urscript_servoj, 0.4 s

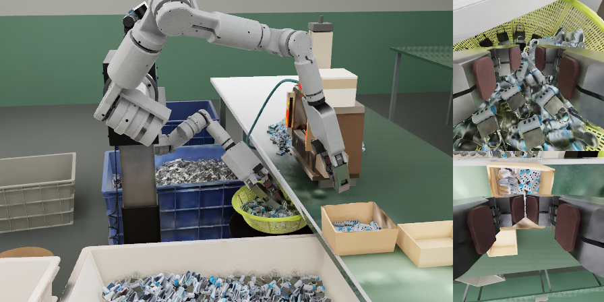R joints 57 64 -63 -83 -39 -56 21, 595 -517 177, 34 8 -94, -1 100 8, 17. L joints -92 -105 163 -106 29 81 -34, 527 -90 -76, 60 -42 -68, -57 -82 1, 34. Camera 84 -1769 769, 13 93 -34, 99 -14 0
servoj([0.9913, 1.1226, -1.0985, -1.4487, -0.6882, -0.9830, 0.3646]) # right
rq_move(212) # right
servoj([-1.6030, -1.8293, 2.8413, -1.8519, 0.5129, 1.4107, -0.5883]) # left
rq_move(170) # left

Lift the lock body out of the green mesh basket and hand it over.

rq_move(213) # right
servoj([-1.5610, -1.8321, 2.8260, -1.8419, 0.5548, 1.3627, -0.5468]) # left
rq_move(163) # left
